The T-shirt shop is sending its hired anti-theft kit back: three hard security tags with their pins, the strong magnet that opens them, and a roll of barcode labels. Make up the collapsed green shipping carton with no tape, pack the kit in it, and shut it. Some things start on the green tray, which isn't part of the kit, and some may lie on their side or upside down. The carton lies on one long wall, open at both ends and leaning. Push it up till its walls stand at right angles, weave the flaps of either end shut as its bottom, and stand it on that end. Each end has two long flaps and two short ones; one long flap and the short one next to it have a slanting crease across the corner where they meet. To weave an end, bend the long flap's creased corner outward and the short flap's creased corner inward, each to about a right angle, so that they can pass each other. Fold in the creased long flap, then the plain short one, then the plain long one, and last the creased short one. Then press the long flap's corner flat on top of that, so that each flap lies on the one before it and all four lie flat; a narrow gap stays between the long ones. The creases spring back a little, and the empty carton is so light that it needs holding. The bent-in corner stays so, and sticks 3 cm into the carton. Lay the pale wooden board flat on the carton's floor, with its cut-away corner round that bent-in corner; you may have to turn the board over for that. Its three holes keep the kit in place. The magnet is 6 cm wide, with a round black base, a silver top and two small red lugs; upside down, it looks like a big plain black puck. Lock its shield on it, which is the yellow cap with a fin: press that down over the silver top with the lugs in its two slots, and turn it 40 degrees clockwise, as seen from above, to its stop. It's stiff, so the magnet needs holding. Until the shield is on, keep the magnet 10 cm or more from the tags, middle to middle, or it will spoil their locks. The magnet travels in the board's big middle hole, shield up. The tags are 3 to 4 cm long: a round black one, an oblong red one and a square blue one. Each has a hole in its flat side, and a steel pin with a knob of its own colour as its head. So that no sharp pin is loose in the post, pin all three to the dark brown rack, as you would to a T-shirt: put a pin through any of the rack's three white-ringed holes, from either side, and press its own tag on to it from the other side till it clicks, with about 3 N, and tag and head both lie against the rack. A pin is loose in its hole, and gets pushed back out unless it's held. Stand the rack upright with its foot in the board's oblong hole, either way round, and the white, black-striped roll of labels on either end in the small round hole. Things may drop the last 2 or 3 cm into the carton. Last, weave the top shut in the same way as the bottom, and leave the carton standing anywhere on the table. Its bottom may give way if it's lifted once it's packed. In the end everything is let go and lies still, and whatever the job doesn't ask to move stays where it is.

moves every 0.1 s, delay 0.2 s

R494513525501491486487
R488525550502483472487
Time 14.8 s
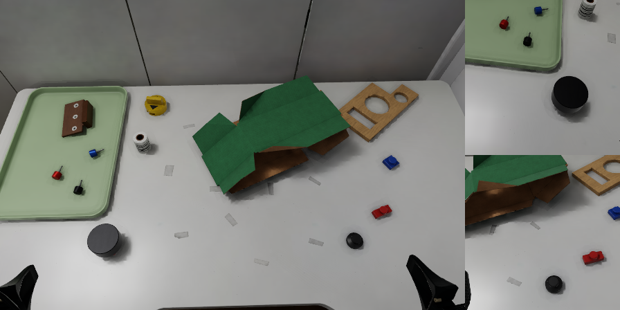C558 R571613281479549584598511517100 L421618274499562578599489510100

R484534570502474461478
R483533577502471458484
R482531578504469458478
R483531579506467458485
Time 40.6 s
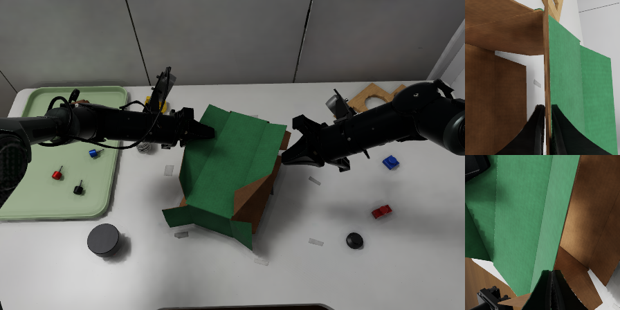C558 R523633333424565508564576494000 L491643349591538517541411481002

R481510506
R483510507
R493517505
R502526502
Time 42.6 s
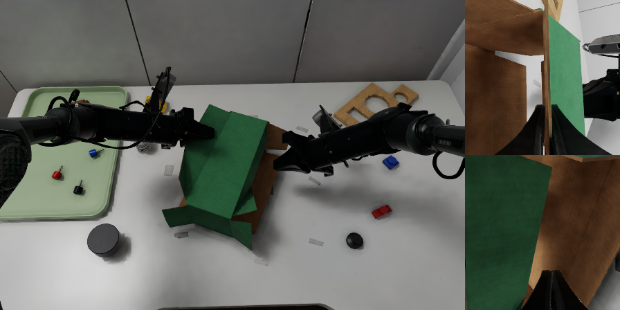C558 R525653339424564512565576500000 L491643349591538517541411481002

R529503530514494497500
R526504533514494497500
R521503531513494497500
R508503534513495497500
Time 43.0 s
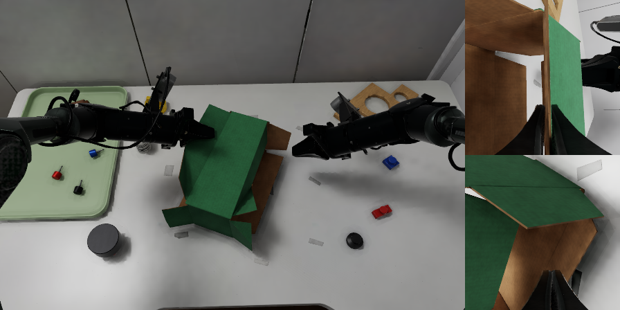C558 R535653349425564518567573515000 L491643349591538517541411481002

R495502538512495497500
R489502536511496497500
R485507527508497498500
R484512517505498499500
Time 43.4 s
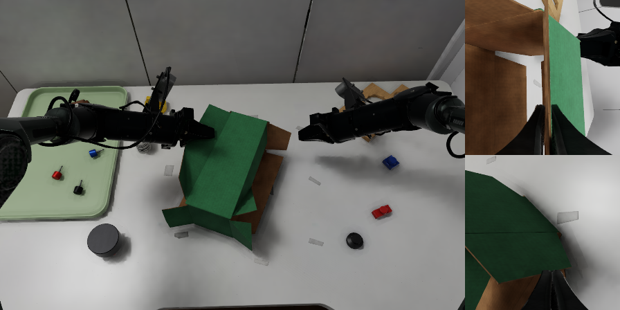C558 R536654360426563522567569527000 L491643349591538517541411481002

R485513512
R486512511
R486508498
R485505485
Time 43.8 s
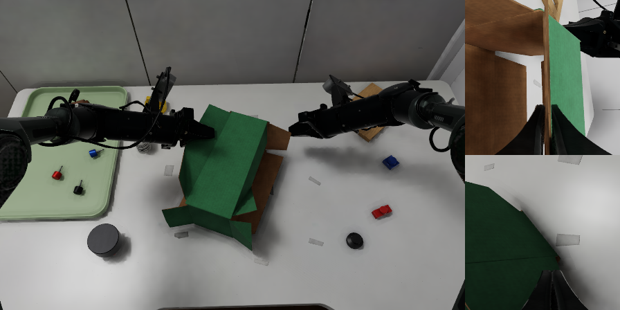C558 R532658362426564521567568530000 L491643349591538517541411481002

R480505476
R478502477
R480500485
R481500490
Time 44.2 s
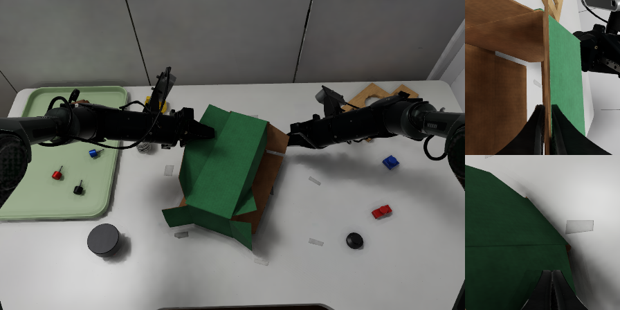C558 R527660355426564522567568530000 L491643349591538517541411481002

R482500493
R483501493
R484501494
R486501495
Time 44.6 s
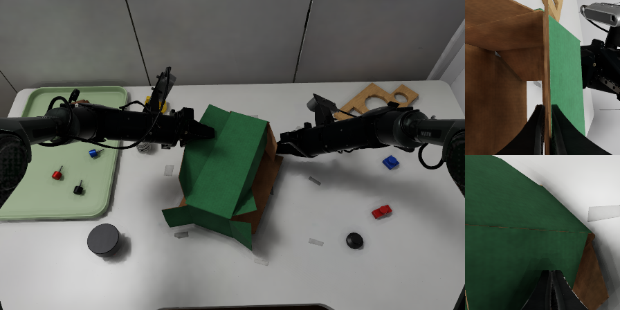C558 R523660352426564523568567530000 L491643349591538517541411481002

R488500496
R488499498
R485499498
R483499498
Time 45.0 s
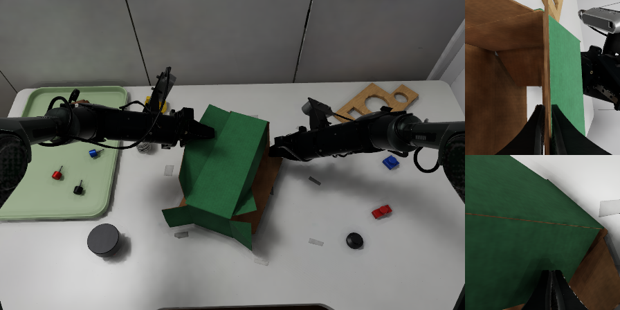C558 R521661351427564524568567530000 L491643349591538517541411481002

R486499498
R488499498
R490499498
R490499498
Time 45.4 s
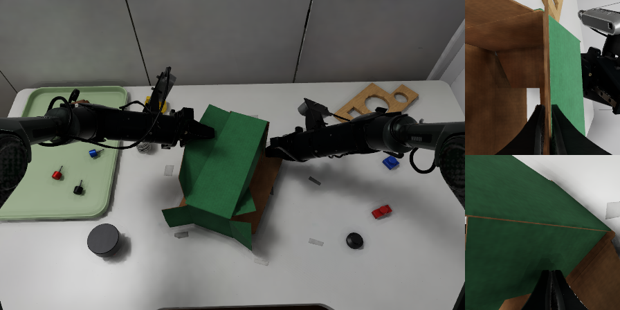C558 R519661351427564524569566530000 L491643349591538517541411481002

R490499498
R491499498
R492499498
R495499499
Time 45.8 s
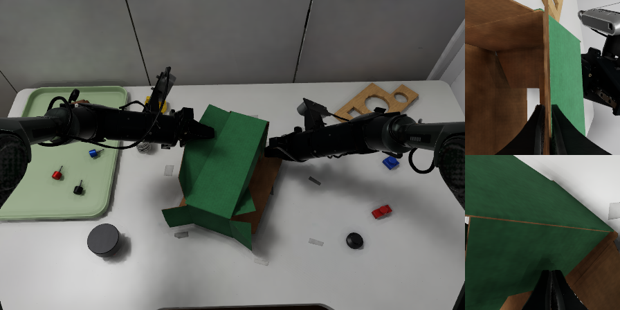C558 R518661351427564524568566530000 L491643349591538517541411481002

R496500499
R497500499
R497500499
R498500499
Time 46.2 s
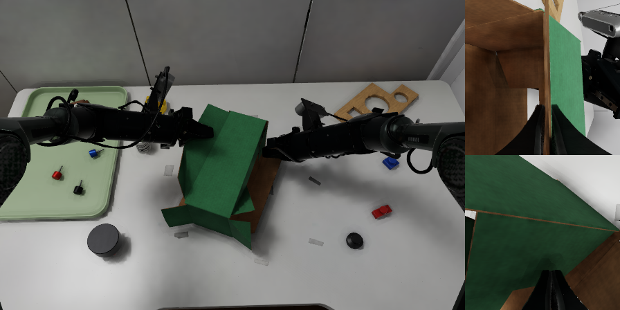C558 R517661351427564524568566531000 L491643350591538518541411481002

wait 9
R508498496
R516497492
R535500482486514505500
R555504477473529508500
R570508475463542509500 L497500502
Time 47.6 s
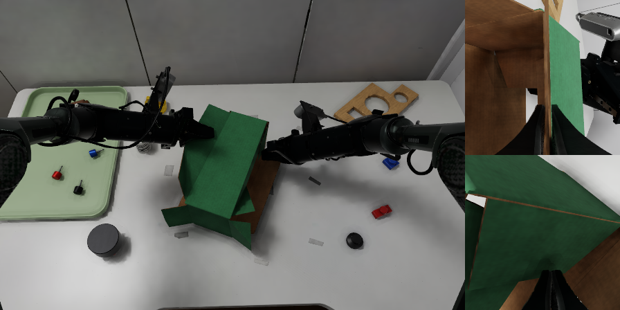C558 R518661346425563521566569530000 L492643349591538517541411481002

R575511475459547510500 L497500502
R578512472458548510500 L497500502
R580513469458547510500 L497500502
R577513467458546510500 L497500502
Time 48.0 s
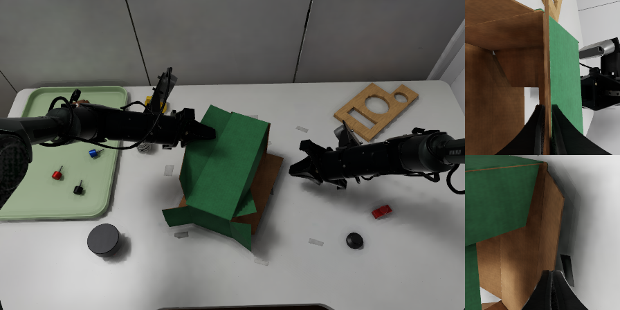C558 R537663337428564526556576468000 L492643349591538517541411481002

R572514466457545510500 L498500502
R532513481460542510500
R494512496462539509500
R475512504465537508500
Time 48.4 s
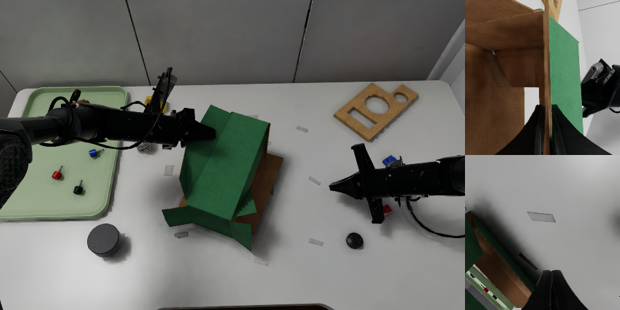C558 R557666328433569528521553418000 L492643349591538517541411481002

R477512507466538507500
R460513519467538506500
R439514530467538506500
R455511526478528503500
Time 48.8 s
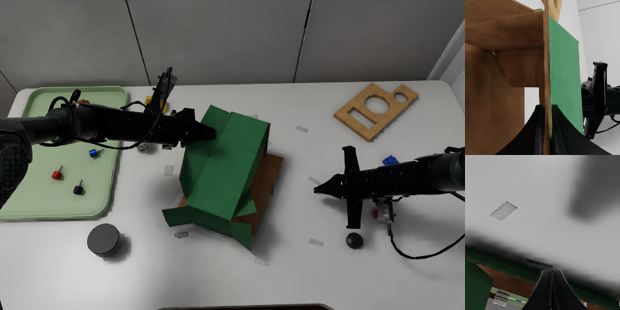C558 R542668328435572522487519403000 L492643349591538517541411481002

R485508517488519500500
R511507511496512497500
R518507509498509495500
R518507508499507496500
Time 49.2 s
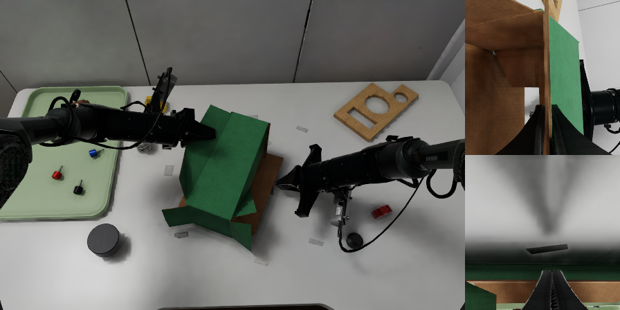C558 R526669332435574520470500405000 L492643349591538517541411481002

R518506508499507496500
R514505506499505497500
R509504504499503497500
R505502501
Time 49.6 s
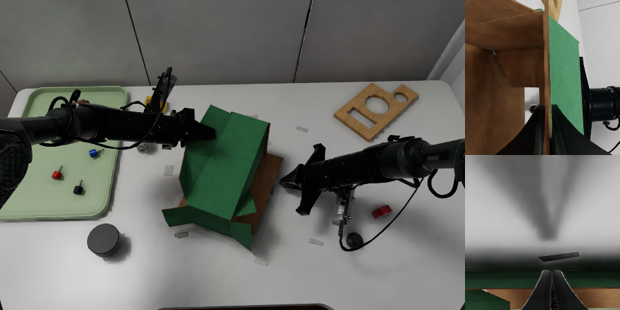C558 R529670334438575523465500406000 L492643349591538517541411481002

R502501500
hold
hold
hold
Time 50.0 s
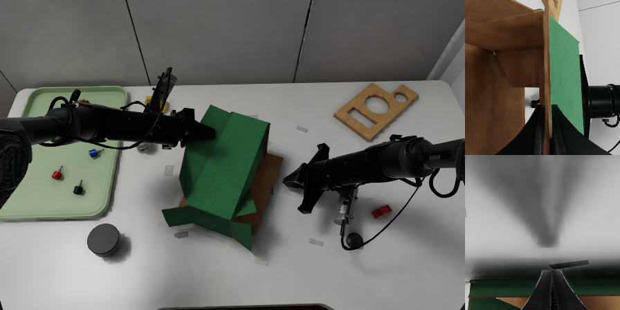C558 R530671334440576523463500407000 L492643349591538517541411481002

R498505500
R496511499
R495513500
R495512501
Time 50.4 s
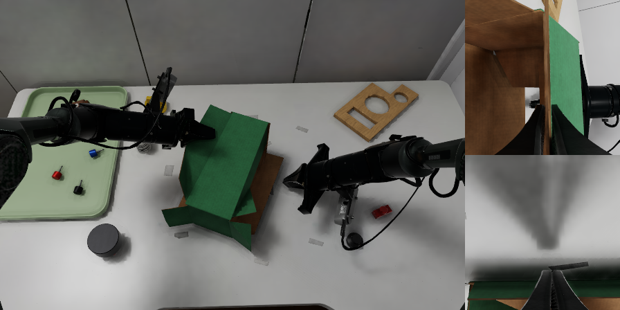C558 R530672334440577523464499407000 L492643349591538517541411481002

R495507500
R496504500
R491504501
R485504504
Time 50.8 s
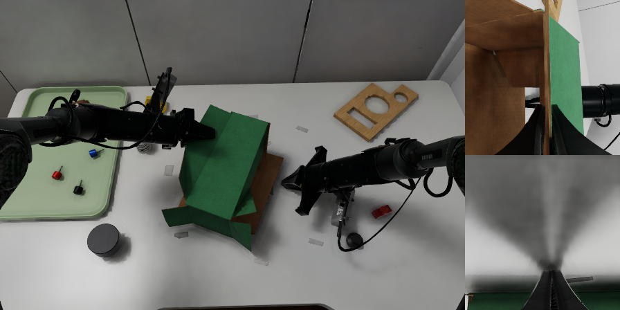C558 R529674335440576524463500407000 L492643349591538517541411481002

R483504505
R484504504
R487503503
R489503502
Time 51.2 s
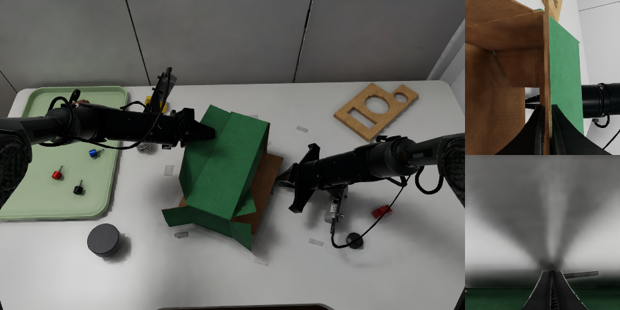C558 R525674337440576524465501406000 L492643349591538517541411481002

R486494503
R481486504
R477480505
R474474507
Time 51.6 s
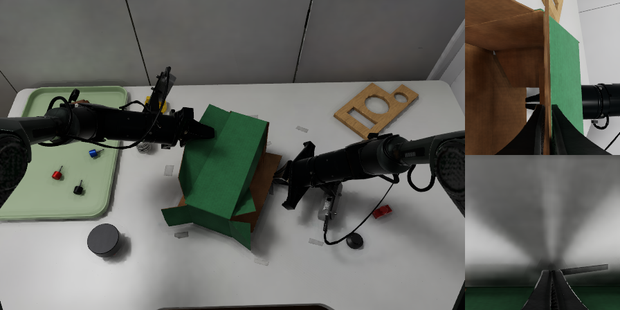C558 R522674338441577524462500407000 L491643349591538517541411481002

R476478506
R479484505
R486490502
R490491501
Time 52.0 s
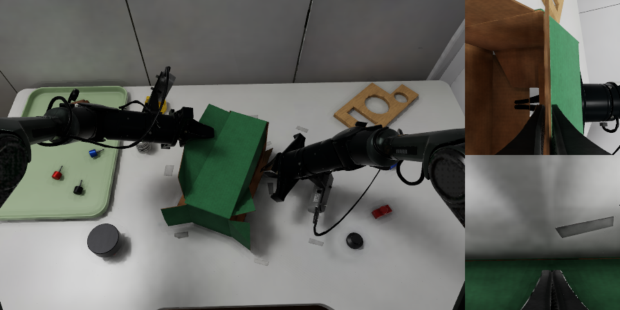C558 R517669340442578523462499407000 L491643350591538518541411482002

R495491499
R498490498
R500489496
R502489495
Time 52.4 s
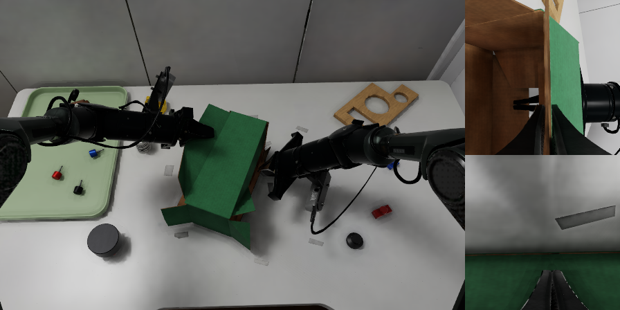C558 R516669341442578523462499407000 L491643350591538518541411482002

R503489494
R504492492
R503494493
R501496494
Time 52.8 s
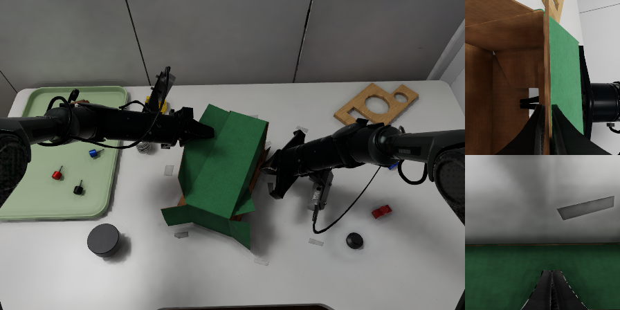C558 R517666341441577524462500408000 L491643350591538518541411481002

R499496494
R498496494
R498496494
R498496495
R498497496
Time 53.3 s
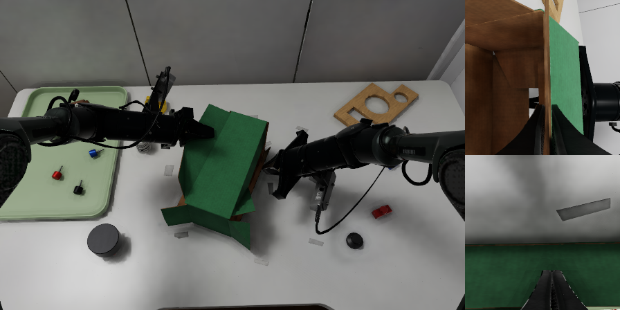C558 R518666340441577524462500408000 L491643350591538518541411481002

R499498497
hold
hold
hold
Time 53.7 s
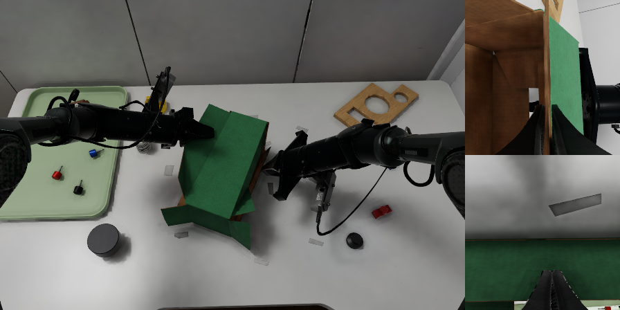C558 R518665339440577523463500407000 L491643350591538518541411481002

hold
R505502483508491488500
R511503467517481476500
R508504459525471469500
R504504461529466467500
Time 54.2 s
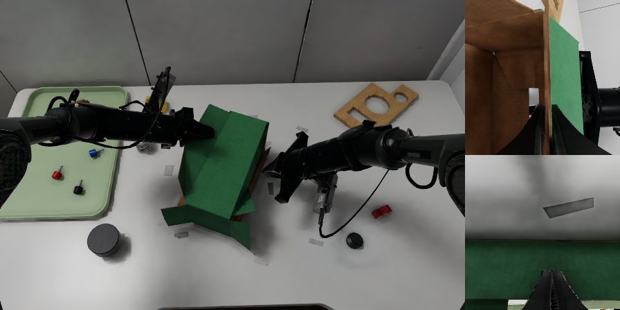C558 R519665334445580524472509405000 L491643350591538517541411481002

R499503465531463469500
R498501467532462470500
R497500469533460472500
R495499470534458474500
